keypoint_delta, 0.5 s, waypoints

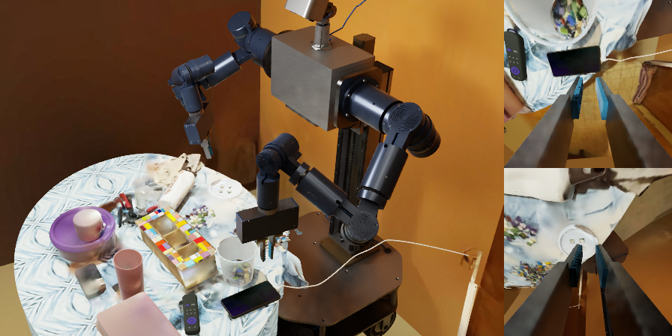R -150 1152 1775, 23 97 -6, 23 0 97, 17. L 40 1116 1212, 0 100 0, 92 0 40, 17. Camera 1279, 0 56 83, 100 0 0

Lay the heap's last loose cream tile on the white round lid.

R483484530501501507499500498 L500500500497501496505501500
